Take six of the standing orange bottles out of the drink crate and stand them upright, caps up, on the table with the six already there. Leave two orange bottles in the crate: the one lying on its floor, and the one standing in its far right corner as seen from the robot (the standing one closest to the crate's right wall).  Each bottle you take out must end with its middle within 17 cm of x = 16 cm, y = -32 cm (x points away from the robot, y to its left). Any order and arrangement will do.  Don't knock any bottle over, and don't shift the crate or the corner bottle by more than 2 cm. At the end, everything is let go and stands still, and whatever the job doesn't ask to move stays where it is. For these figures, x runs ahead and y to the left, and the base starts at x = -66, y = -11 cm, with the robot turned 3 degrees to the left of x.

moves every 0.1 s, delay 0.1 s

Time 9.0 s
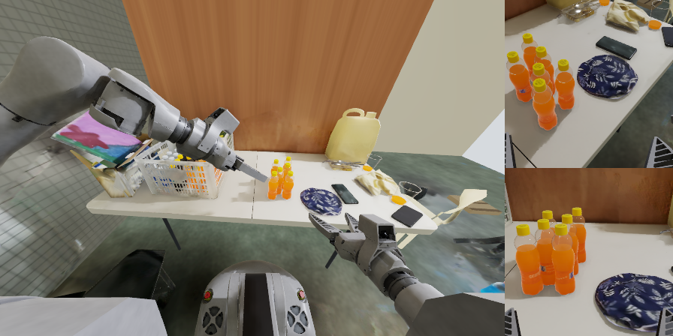C533 R572598339502542591600498499119e555558173 L504566352560568542561495421118e386520277 E500533

B521490503
B520491504
B520491503
B520491503
B520491503
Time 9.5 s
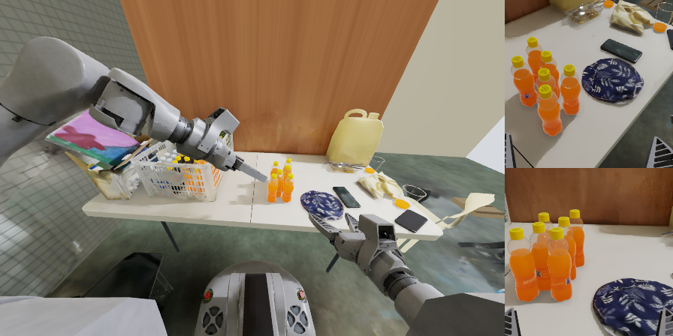C533 R566604344502542591600498499119e549564177 L498572356560568542561495421118e380526281 E500533

B521490503
B521490503
B521490503
B521490504
B520491504
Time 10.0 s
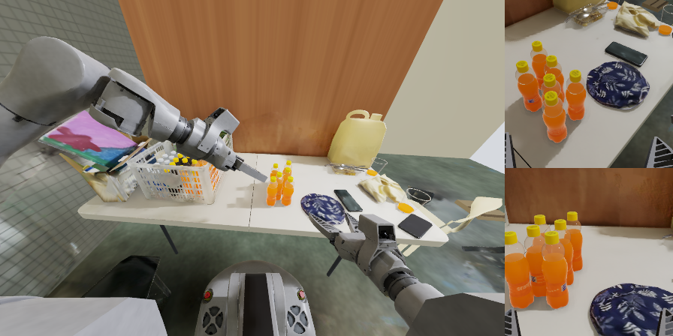C532 R569602341501542591600498499119e553562175 L502570353560568542561495421118e383524278 E500533

B520491503
B520491503
B520491503
B521490503
B521490503
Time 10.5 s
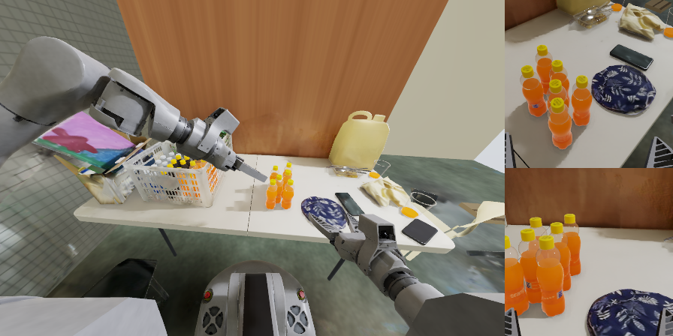C533 R563602342502542591600498499119e546562176 L496570355560568542561495421118e377524281 E500533

B521490503
B521490503
B521491503
B520491503
B520491503
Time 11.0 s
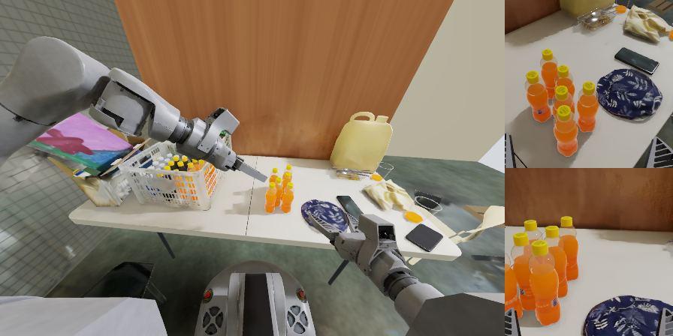C534 R566605339502542591600498499119e549565172 L499573351560568542561495421118e380527277 E500533

B520491503
B520490504
B520490504
B521490503
B521490503
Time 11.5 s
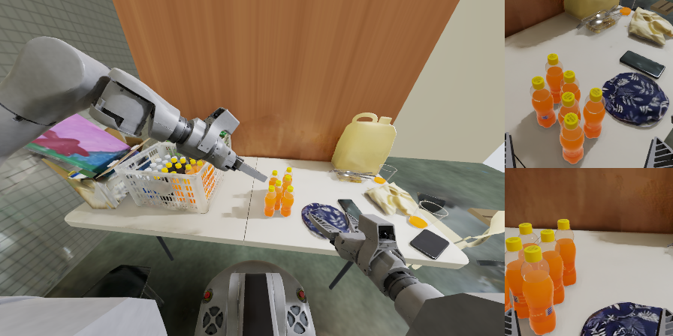C533 R566602341502542591600498499119e549562175 L498569354560568542561495421118e379524279 E500533

B521491503
B521491503
B520491503
B520491503
B520490503
